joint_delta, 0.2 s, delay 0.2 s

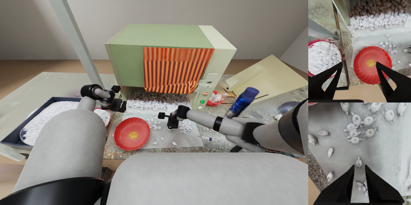R joints -26 27 -57 -93 -11 54 -42, 459 -57 44, 6 19 -98, 97 -26 1, 28. L joints 3 37 12 -128 60 89 19, 481 280 217, 42 -7 -90, -17 -99 0, 89. Torso joints 704. Base. Camera 64 58 699, 70 0 -72, 0 -100 0

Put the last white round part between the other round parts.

R508490503520494488503501 L500500500500500500500501 B500500500
